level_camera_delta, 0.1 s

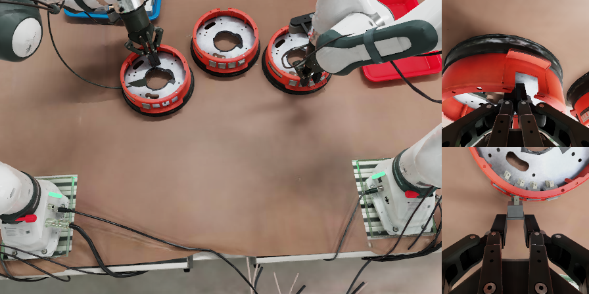R 258 963 561, 1 100 -5, 95 1 31, 24. L -218 1038 670, 26 87 -43, 84 2 55, 0. Camera 1085, 0 94 34, 100 0 0

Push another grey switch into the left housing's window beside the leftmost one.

R445503488500504499476 L497529493501500499499
